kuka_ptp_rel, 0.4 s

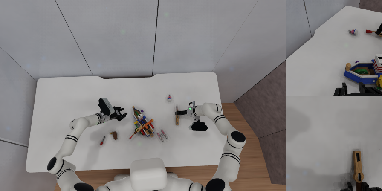R joints 47 88 41 41 104 -46 0, 425 -209 25, 21 36 -91, -2 93 37, 24. L joints -28 -96 -70 -61 -91 47 -113, 429 128 85, 37 -60 -71, -85 -53 0, 30. Camera 68 22 1350, 34 -1 -94, -3 -100 0

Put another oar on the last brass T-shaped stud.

R: PTP_REL {A1 0.14, A2 1.11, A3 0.27, A4 -1.69, A5 0.28, A6 0.11, A7 -1.22}
R: GRIP(25.2)
